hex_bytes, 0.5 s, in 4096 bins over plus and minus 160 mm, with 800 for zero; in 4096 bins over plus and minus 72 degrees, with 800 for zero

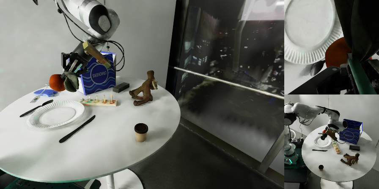R -331 194 549, -60 72 -35, -47 -67 -58, 10. Camera 374, 2 44 90, 100 -4 0

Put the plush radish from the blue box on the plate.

9665ADB0579B7FE804FFD
